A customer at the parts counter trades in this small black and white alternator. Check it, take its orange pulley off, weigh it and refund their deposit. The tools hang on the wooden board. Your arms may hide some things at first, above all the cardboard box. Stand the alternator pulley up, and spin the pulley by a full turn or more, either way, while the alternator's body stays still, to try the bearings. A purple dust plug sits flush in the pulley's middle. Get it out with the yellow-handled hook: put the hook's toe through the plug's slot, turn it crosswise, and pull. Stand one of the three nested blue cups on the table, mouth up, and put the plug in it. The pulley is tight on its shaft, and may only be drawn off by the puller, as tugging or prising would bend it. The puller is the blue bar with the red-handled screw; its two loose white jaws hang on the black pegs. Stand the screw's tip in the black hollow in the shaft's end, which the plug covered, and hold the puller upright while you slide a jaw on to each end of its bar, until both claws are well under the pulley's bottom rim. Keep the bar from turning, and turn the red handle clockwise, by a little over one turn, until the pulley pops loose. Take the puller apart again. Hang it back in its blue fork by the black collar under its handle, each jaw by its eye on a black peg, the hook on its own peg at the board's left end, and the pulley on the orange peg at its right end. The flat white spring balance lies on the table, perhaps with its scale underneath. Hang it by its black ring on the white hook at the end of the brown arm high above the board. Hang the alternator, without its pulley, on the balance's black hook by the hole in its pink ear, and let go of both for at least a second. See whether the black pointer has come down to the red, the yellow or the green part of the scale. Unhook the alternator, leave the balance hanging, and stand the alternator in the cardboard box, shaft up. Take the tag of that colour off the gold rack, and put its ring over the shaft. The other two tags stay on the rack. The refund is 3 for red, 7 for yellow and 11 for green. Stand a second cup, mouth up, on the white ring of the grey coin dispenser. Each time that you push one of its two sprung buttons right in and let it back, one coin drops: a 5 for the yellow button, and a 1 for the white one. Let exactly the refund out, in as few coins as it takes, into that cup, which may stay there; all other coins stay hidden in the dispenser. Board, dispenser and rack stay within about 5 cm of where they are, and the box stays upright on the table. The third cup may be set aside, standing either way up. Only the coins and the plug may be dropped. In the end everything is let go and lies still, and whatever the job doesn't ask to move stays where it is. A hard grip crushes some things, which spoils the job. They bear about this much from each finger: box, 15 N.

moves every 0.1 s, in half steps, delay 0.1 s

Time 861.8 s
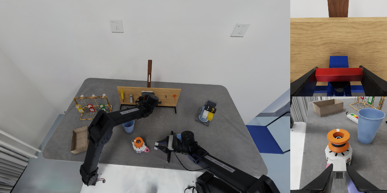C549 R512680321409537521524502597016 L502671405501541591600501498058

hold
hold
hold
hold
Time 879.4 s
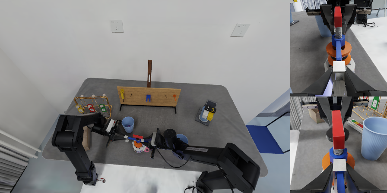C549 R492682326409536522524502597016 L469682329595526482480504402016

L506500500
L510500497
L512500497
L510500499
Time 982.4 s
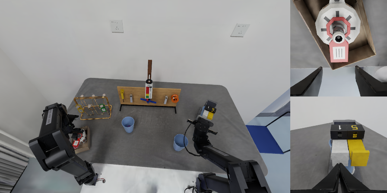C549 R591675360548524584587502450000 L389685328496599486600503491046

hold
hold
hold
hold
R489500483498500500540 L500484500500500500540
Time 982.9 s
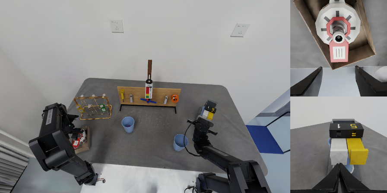C549 R591675360549525584586502450000 L389685328496599486600502491046

R478500463498500500540 L500470500500500500540
R474504453498500500540 L502462500500500500531
R473506451498502500540 L504462498498500498512
R484504471500502500540 L502476496
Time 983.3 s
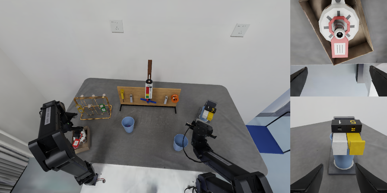C549 R586675353548525584587502450052 L389680328496599487600503491088

R497502488500502500531 L502492496
R502500498500500500515
R500500500500500500505
hold
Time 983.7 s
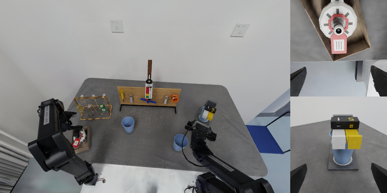C549 R585675350548525584586502450090 L389677328496599487600502491090

hold
hold
hold
hold
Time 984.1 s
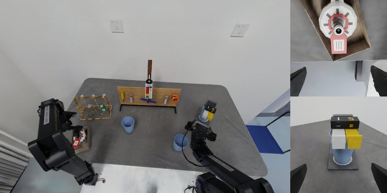C549 R585675350548525584586502450090 L389678328497599486600502491090

hold
hold
hold
hold
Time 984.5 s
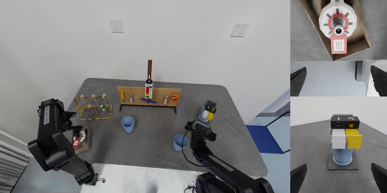C549 R585675350548525584586502450090 L389678328497599486600502491090

hold
hold
hold
hold
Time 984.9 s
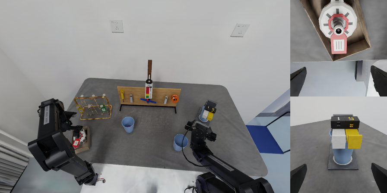C549 R585675350548525584586502450090 L389678328497599486600502491090

hold
hold
hold
hold
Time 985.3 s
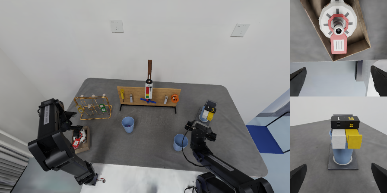C549 R585675350548525584586502450090 L389678328497599486600502491090

done
